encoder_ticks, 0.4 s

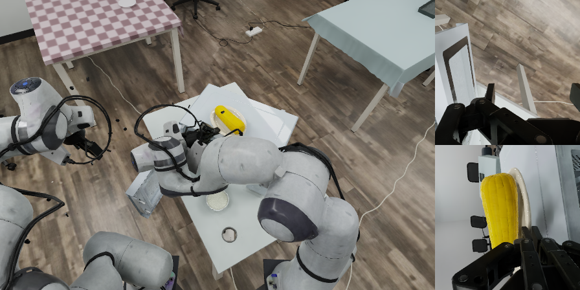R joints 44 16 17 -111 -67 83 38, 470 39 321, 62 -73 -30, -22 21 -95, 7. L joints -15 -43 38 -138 23 105 35, 333 475 350, 7 -4 -100, 42 91 0, 88. Camera -135 28 1129, 56 1 -83, 4 -100 2
2547,2225,2237,783,1282,2997,2484,7,1882,1554,2481,473,2307,3242,2446,88

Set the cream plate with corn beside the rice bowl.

2568,2003,2276,504,1206,3196,2500,0,1882,1554,2481,473,2307,3242,2446,88
